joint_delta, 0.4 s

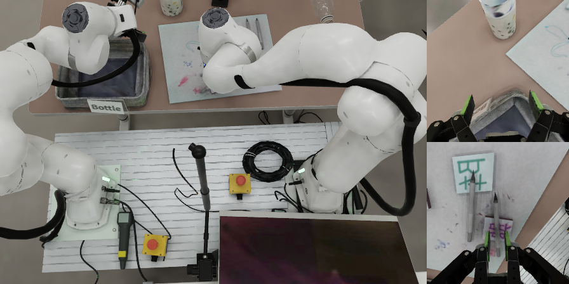R joints 54 -4 -4 -140 0 135 112, 308 -51 39, -1 -1 -100, -87 -49 1, 27. L joints -21 -22 -1 -158 0 169 15, 469 220 129, 51 -19 -84, -54 -83 -13, 88. Camera -265 -25 1155, 30 -1 -95, -4 -100 0

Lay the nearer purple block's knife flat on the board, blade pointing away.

R500513501495501520501497
